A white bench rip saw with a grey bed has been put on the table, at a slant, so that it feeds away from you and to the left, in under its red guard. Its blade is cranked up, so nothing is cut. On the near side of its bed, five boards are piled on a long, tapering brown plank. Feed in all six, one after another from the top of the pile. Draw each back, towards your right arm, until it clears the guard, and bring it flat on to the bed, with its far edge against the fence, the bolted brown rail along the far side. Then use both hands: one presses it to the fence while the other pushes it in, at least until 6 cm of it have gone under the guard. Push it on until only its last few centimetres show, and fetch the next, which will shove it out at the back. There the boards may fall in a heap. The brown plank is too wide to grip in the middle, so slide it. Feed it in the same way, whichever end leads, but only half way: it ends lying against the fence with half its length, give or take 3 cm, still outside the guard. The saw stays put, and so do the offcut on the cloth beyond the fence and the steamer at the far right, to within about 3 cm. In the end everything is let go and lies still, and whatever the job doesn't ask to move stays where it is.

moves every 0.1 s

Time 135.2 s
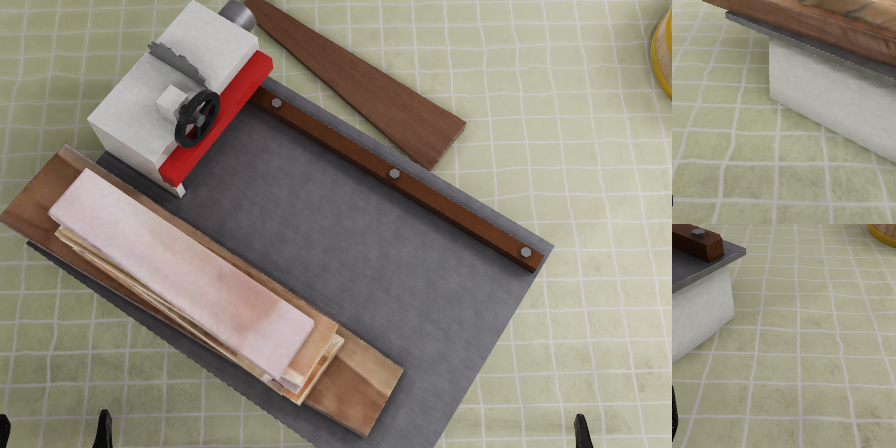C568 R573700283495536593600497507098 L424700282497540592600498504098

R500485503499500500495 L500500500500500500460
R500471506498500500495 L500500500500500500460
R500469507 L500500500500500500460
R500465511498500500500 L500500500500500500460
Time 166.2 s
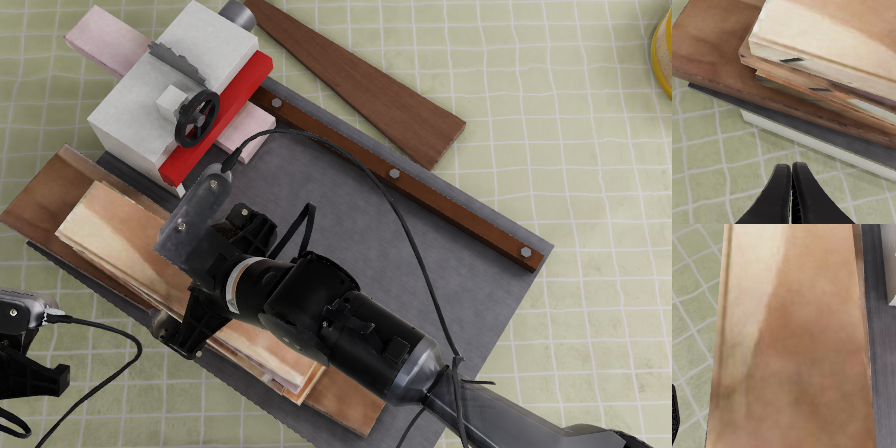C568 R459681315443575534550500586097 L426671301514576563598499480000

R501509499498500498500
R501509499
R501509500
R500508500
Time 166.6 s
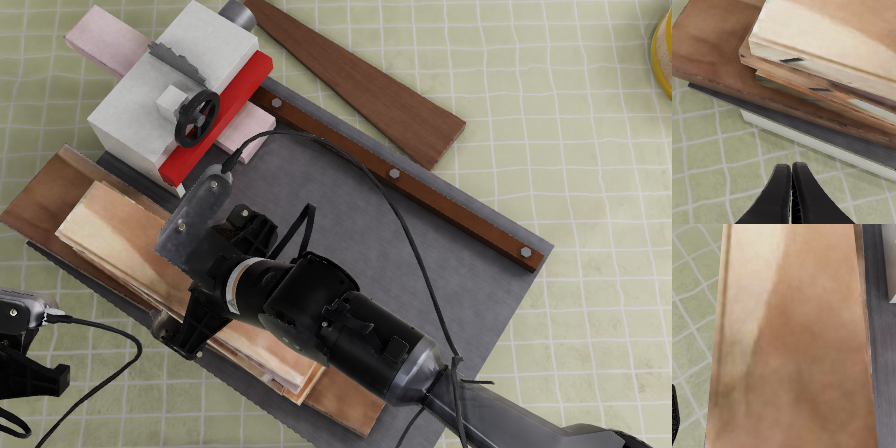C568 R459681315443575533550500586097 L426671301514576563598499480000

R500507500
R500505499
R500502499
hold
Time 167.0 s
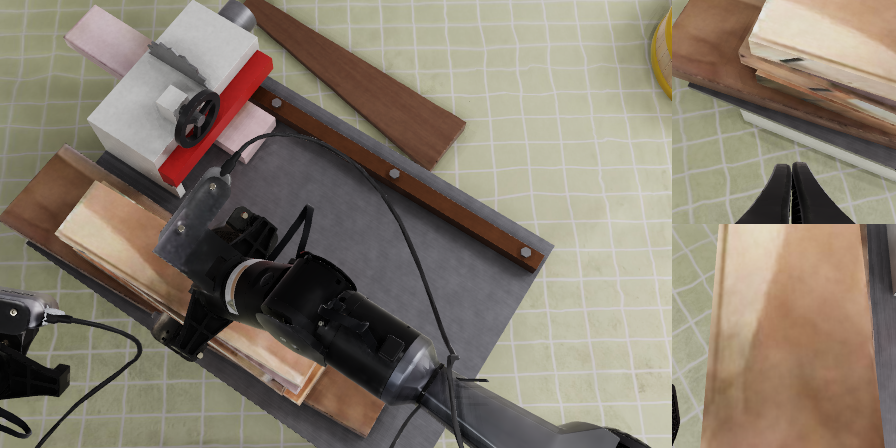C568 R460683315444576532550500587097 L426671301514576563598499480000

hold
hold
R500500501500500500460
R500500501500500500460
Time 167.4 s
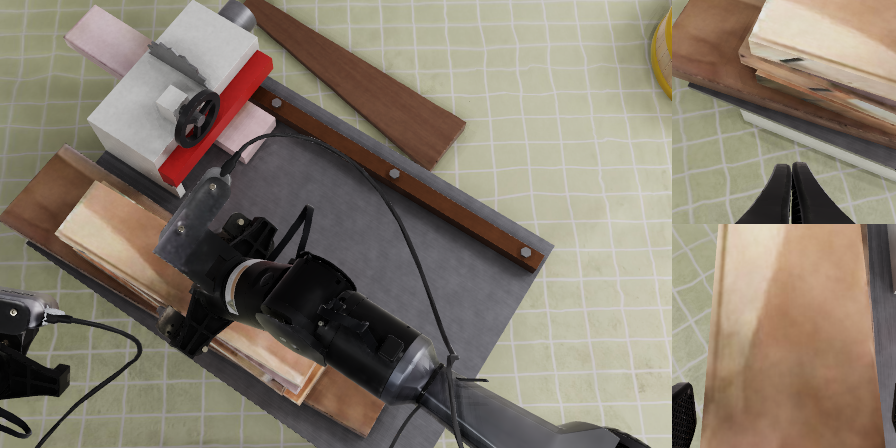C568 R460683315444577532550500587076 L426671301514576563598499480000

R500500500500500500472
R500500500500500500485
R500500500500500500485
R500500500500500500485
R504489497
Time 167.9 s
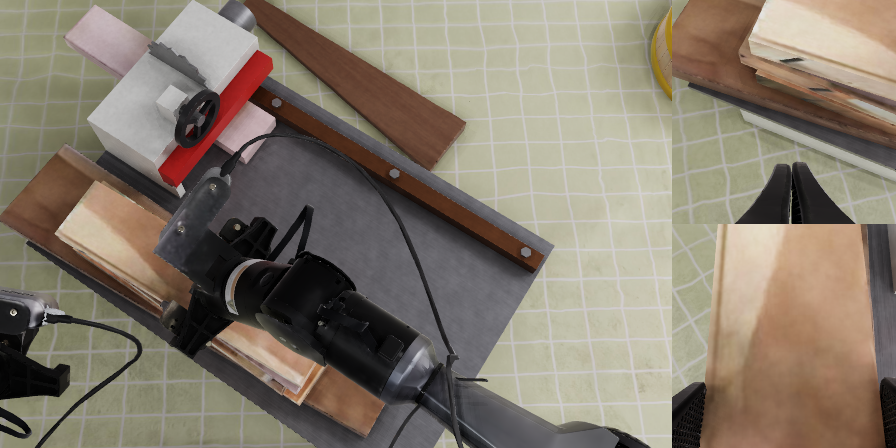C568 R460683315444577532550500587070 L426671301514576563598499480000

R509478495
R522480489500501500490
R534483483501502501490
R539485480502503502490
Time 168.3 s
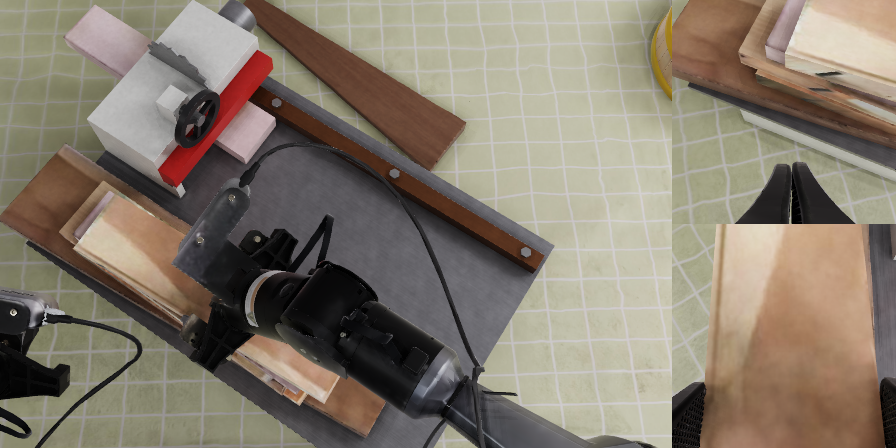C568 R467682310447580530551501586070 L426671301514576563598499480000

R528485487503502504490
R528485498504502504490
R533486505504502505490
R540486509504503505490
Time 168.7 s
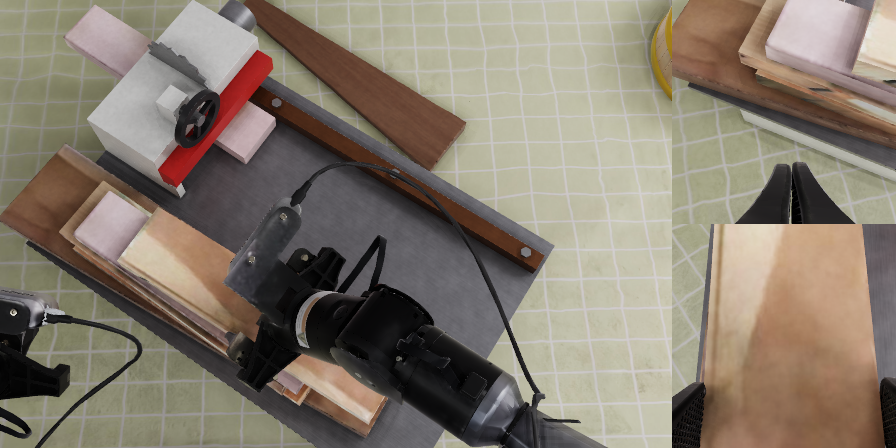C568 R478683307449580531553501585070 L426671301514576563598499480000

R536487520504502505490
R529487530504501505490
R525488537505500505490
R517487529505500505490
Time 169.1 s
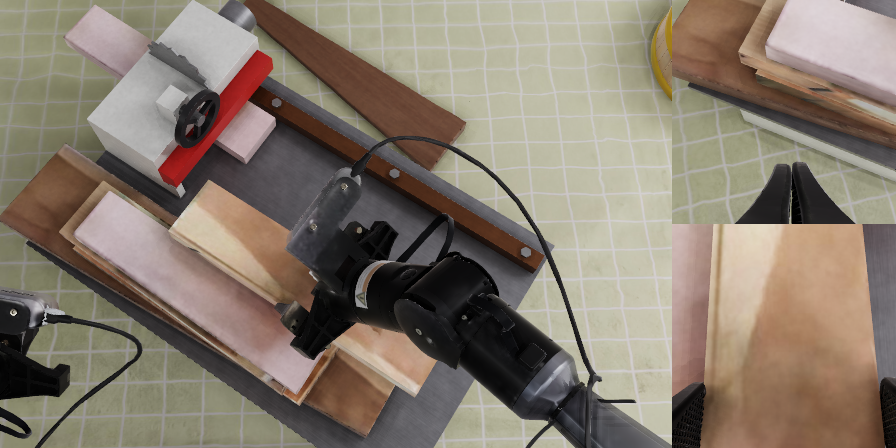C568 R490683316448580532554502584070 L426671301514576563598499480000

R516489529505499504490 L508501506500501500500
R517491533504499504490 L515502513499502500500
R519491537504499504490 L519502519499502500500
R514488531504500504490 L512499517
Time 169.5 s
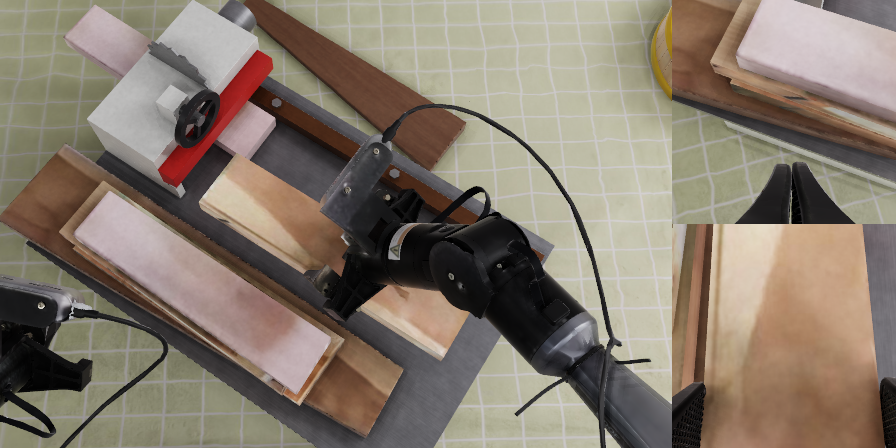C568 R496686325448580531554503584070 L431671303516577562597499476000

R514491530505500503490 L515500522499501501500
R515495531505500503490 L522501527499502501500
R516499532505499503490 L528502532498502501500
R514506529504500504490 L529502534498502501500
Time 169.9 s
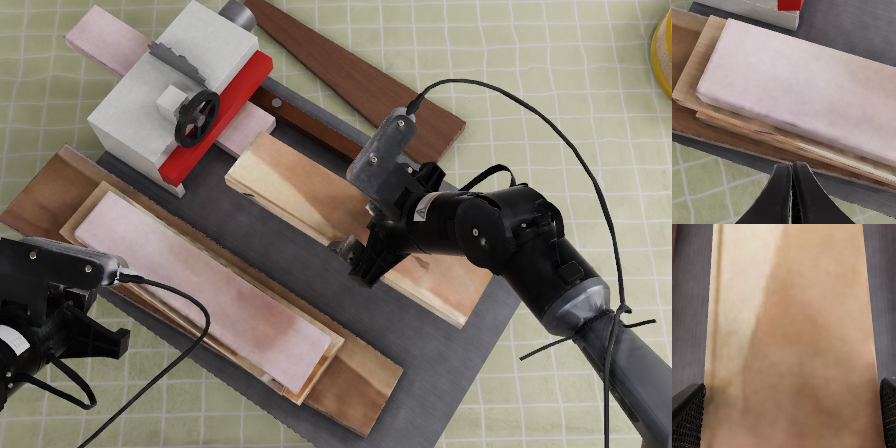C568 R502690333448580530553503584070 L439673310517580558596499473000

R509511522504500504490 L530502534498502501500
R505514517505500503490 L530502533499502501500
R502517514505501503490 L530501533499502500500
R501518513505501503490 L531501534498502501500
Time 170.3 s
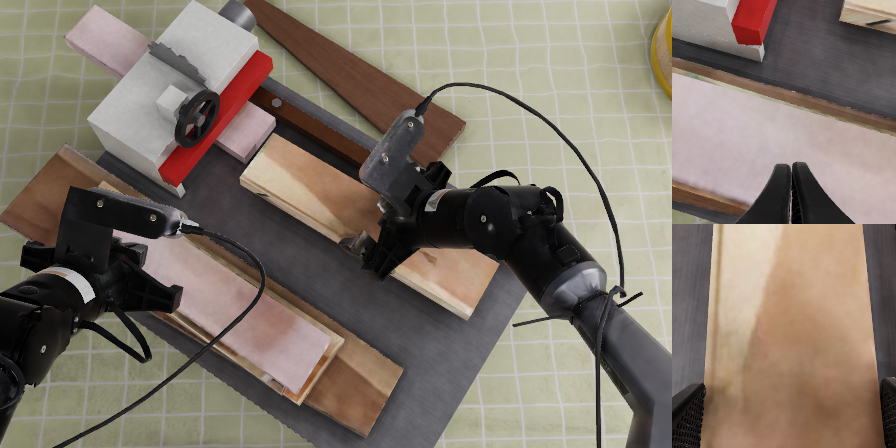C568 R504699337447579529552504585070 L450675320518582554595499470000

R501516512505501503490 L530501532498502501500
R495507514505502503490 L528501530497501501500
R491499516505502503490 L524502525495501502500
R489500515504502502490 L521502521495500502500
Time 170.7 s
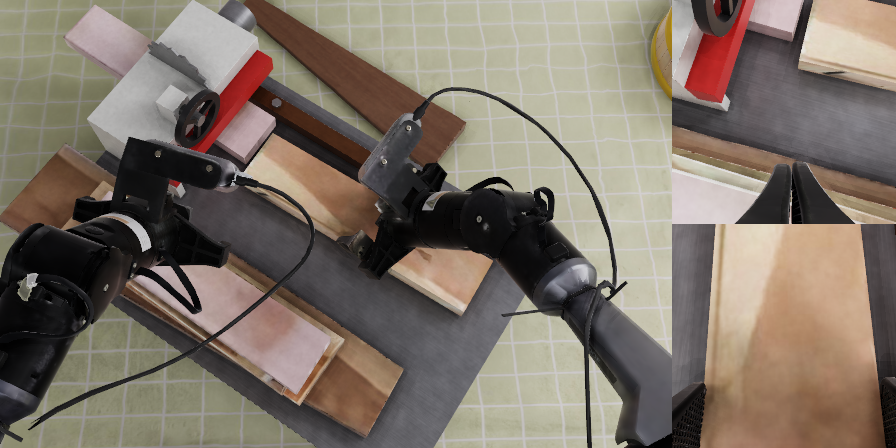C568 R503703340445577532553503585070 L459676330518584551595499468000

R489501513503501501490 L517503516495500502500
R492500509 L510502510497500501500
R492500507 L508502508
R491500507 L508502508498500501500
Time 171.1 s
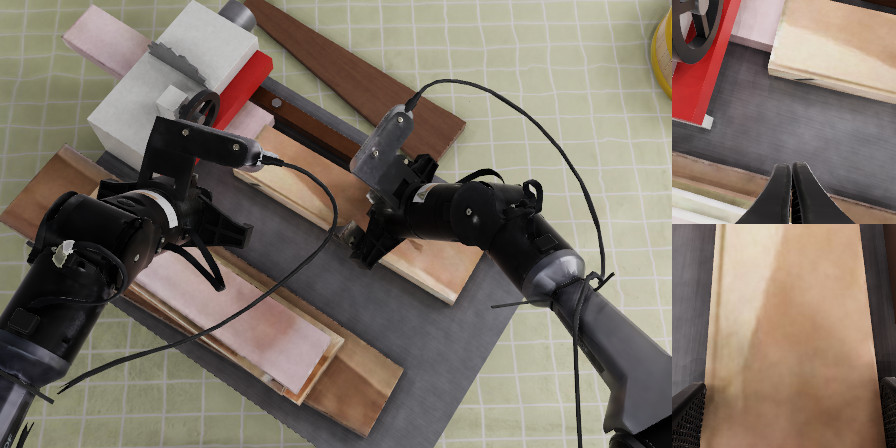C568 R501703342445577533553502585070 L464676334517586548595499467000

R491500507 L509501509497500501500
R491501506 L508501508497499501500
R492501505 L506501507
R492500504 L506502507498499501500
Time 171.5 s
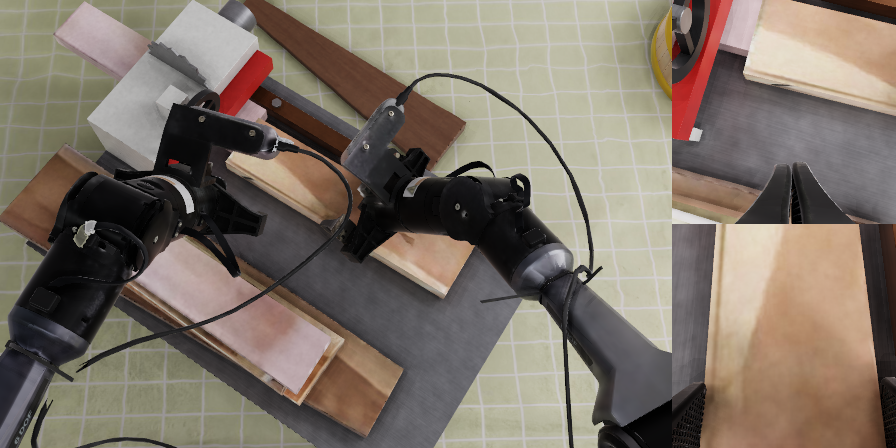C568 R499703344445576534553501585070 L466677336517587546595499468000

R492500504 L506502507
R493501503 L505501505498500501500
R495501502 L502501503
R497501501 L501501502
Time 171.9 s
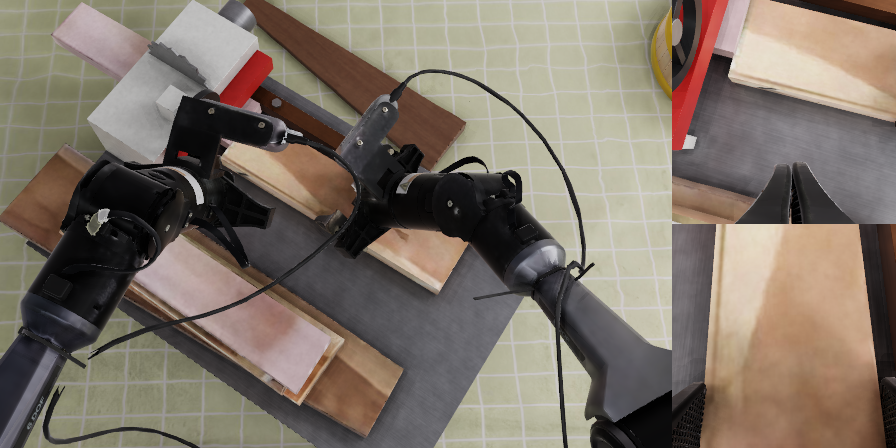C568 R497703345445576534554501584070 L468677337516588545595499468000

R497501500
R498501499
R498501499
R498501499
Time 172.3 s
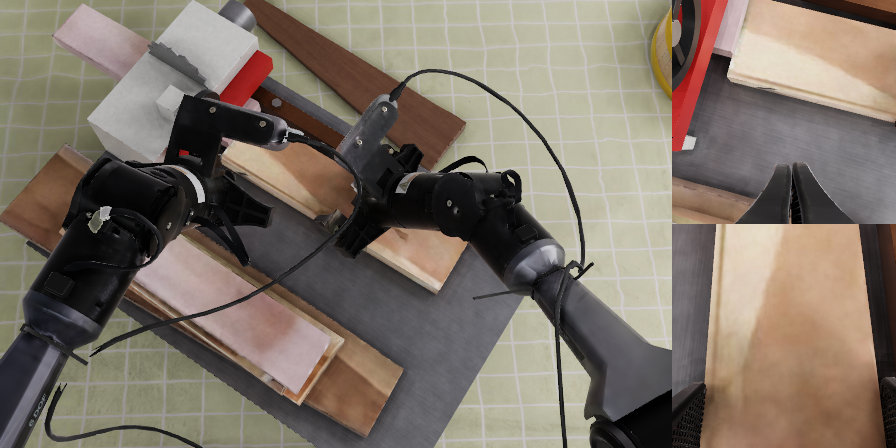C568 R497703345445576534554501584070 L468677337516588545595499468000

R498501499
hold
hold
hold
hold
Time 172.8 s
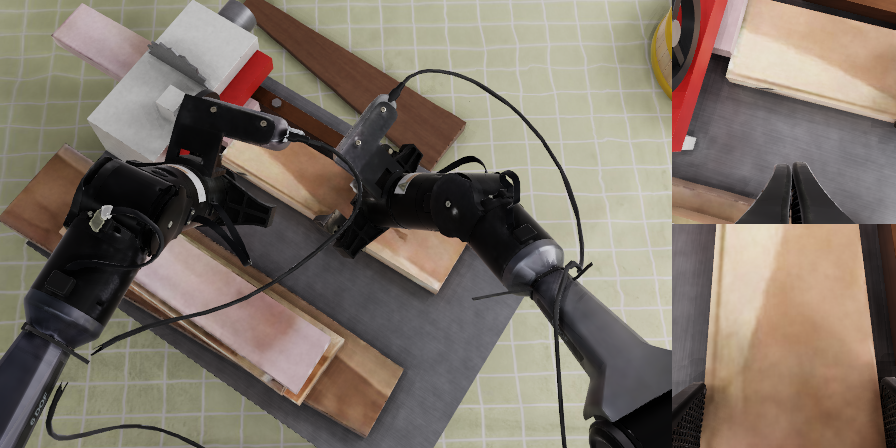C568 R497703345445576534554501584070 L468677338516588544595499468000

R499500500500500500514
R499499500500500500510
R506487496499500499506
R516473494499501498500
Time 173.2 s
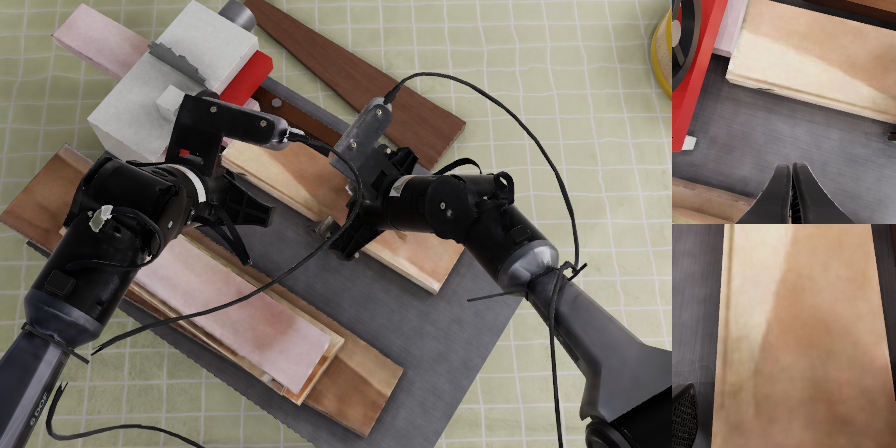C568 R496703344445577533554502584080 L468677338516588544595499468000

R528475486498501495500
R538481480497501493500
R543490478496501491500
R547498478494501490500 L507505499499499500500
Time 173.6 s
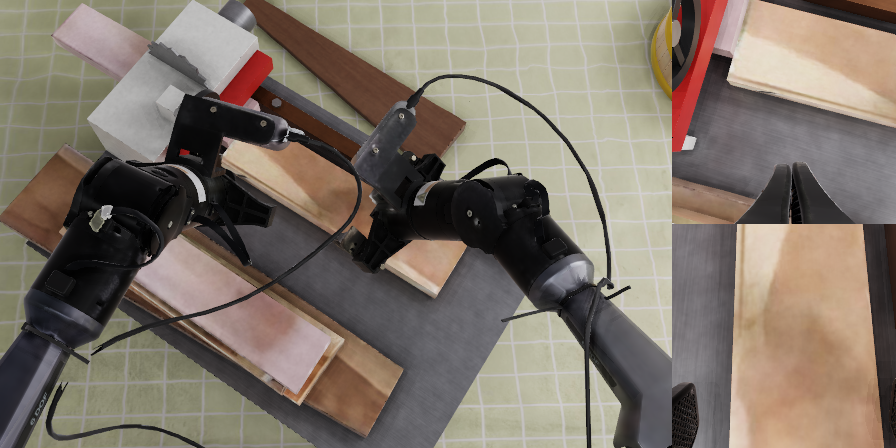C568 R505697338450582530554502584080 L468677338516588544595499468000

R547499477494501490500 L515510498497499500500
R547499477495502490500 L520513497496498500500
R540498480496501491500 L526518496495498500500
R534498484497501493500 L531521495494497500500
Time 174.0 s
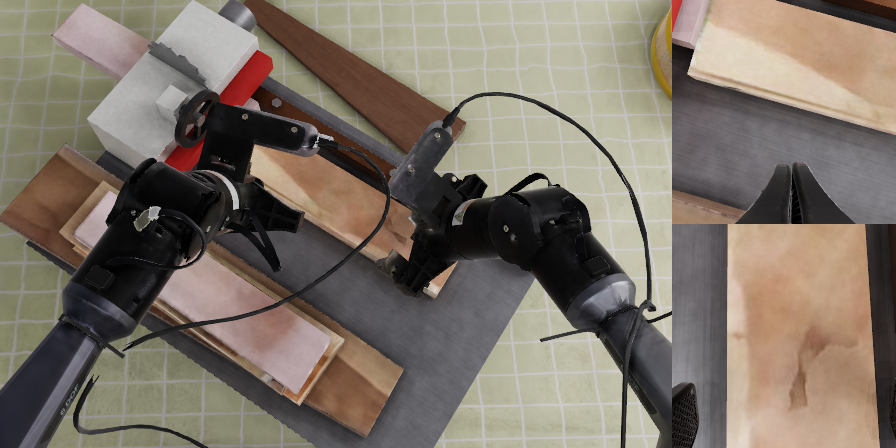C568 R516698331459588525555502584080 L475682336515590541595498469000

R526498489498501495500 L527519495494497500500
R525498490498501495500 L527520495494497501500
R525498489498501495500 L529521495494497501500
R523498491498501495500 L525518495495497500500
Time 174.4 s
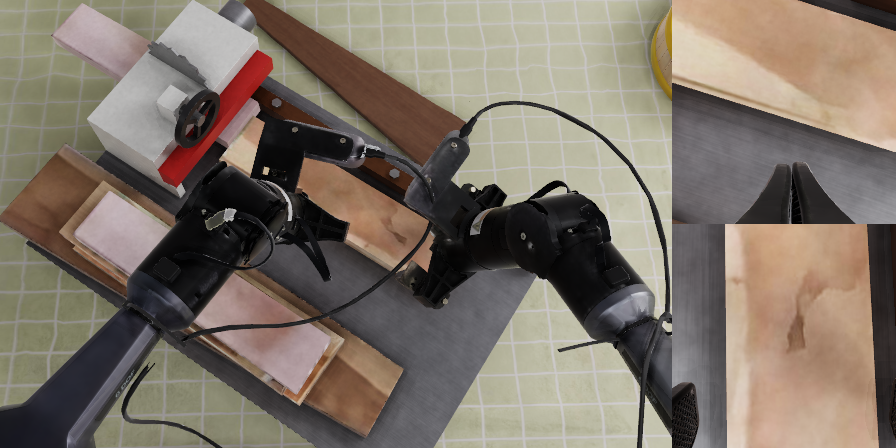C568 R521698327463590522555502583080 L486689335513593535596497472000

R524499490498501495500 L523523494494498501500
R525500489498501495500 L522528493494498501500
R522499491498501496500 L516522495496499501500
R521501491498501496500 L513523495496499501500
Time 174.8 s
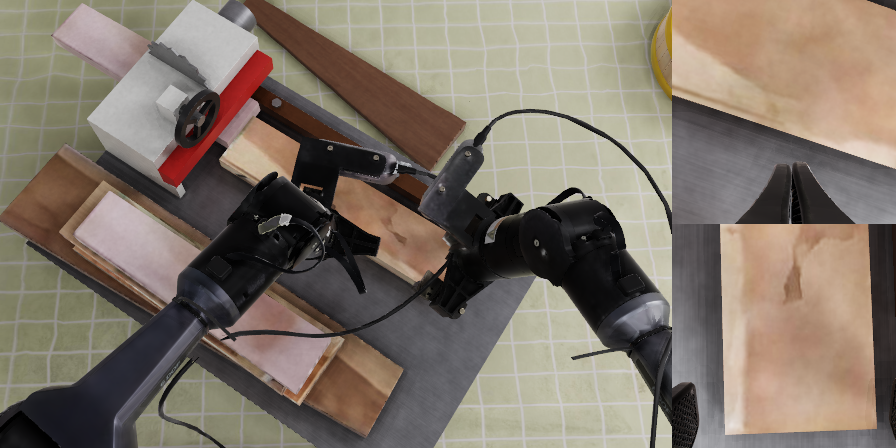C568 R526698325466592520556502583080 L492698332511595528597497474000

R522503491498501496500 L511523496497500501500
R519502492499501497500 L508518498
R520502492499501496500 L505514499
R521502491499501496500 L502512500
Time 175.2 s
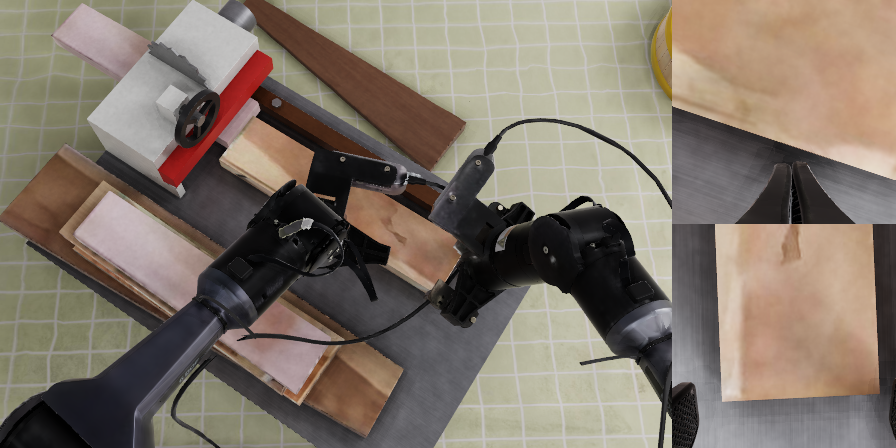C568 R529700322469593519556502583080 L494703331510596526597497475000

R519506492499500497500 L503509504
R517509494 L504506507
R513509496 L506503510
R510506499 L507499511
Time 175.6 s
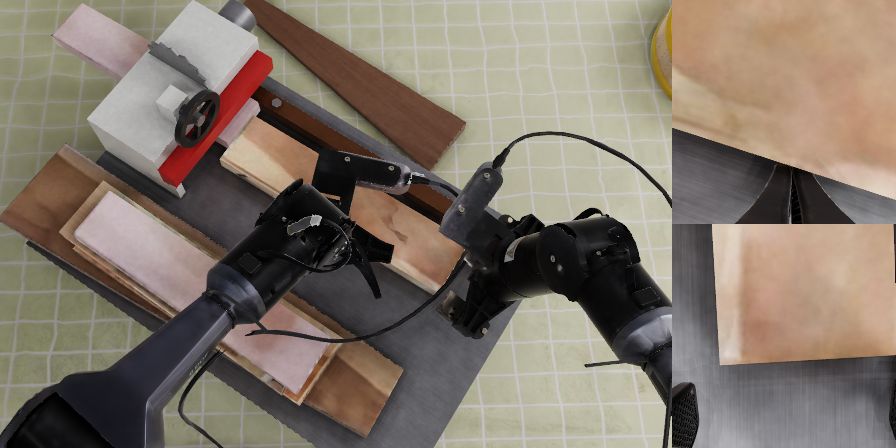C568 R533703320471594517556503583080 L496705333509596526597498475000

R508504500 L506498510
R507501501 L503498508
R507500501 L503498508
R507500501 L504497509
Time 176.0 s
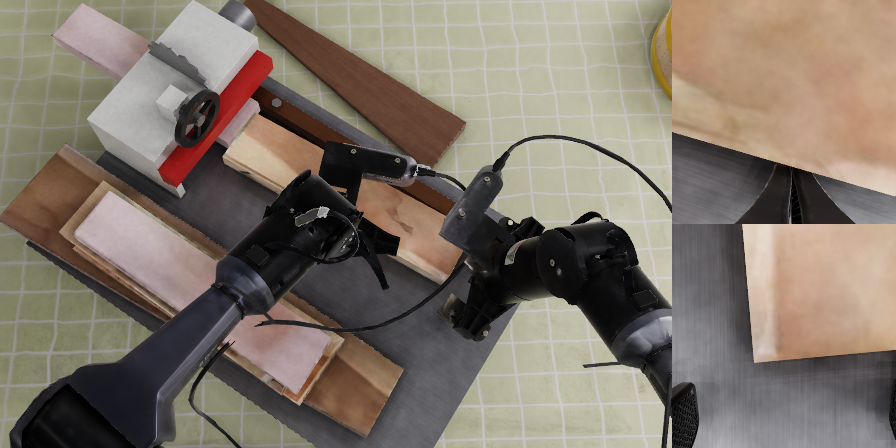C568 R533705320471594517556502583080 L497705335509596526597498475000

R507502500 L505497510
R506501500 L504498509
R506500501 L503498507
R506498501 L502498505
